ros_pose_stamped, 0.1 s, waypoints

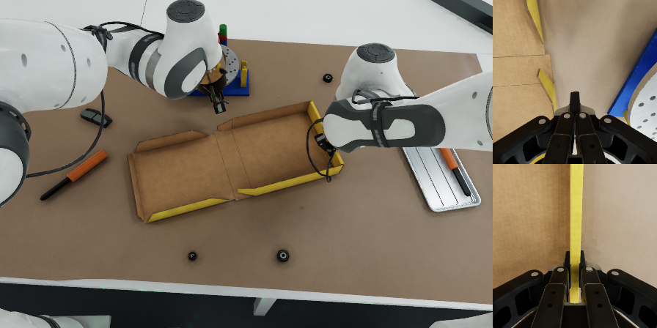R 497 -234 29, -1 -1 -100, 35 -94 0, 10. L 588 74 76, 14 -14 -98, 94 32 9, 0. Camera -9 7 837, 49 -1 -87, 4 -100 4
right_pose: {position: {x: 0.4966, y: -0.2343, z: 0.0289}, orientation: {x: 0.984, y: 0.177, z: -0.006, w: 0.002}}
right_gripper: {position: 0.0096}
left_pose: {position: {x: 0.5880, y: 0.0744, z: 0.0756}, orientation: {x: 0.583, y: 0.806, z: -0.015, w: 0.101}}
left_gripper: {position: 0.0000}

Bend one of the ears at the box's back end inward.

right_pose: {position: {x: 0.4931, y: -0.2328, z: 0.0298}, orientation: {x: 0.986, y: 0.168, z: 0.000, w: 0.002}}
right_gripper: {position: 0.0000}
left_pose: {position: {x: 0.5771, y: 0.0863, z: 0.0363}, orientation: {x: 0.578, y: 0.812, z: -0.003, w: 0.083}}
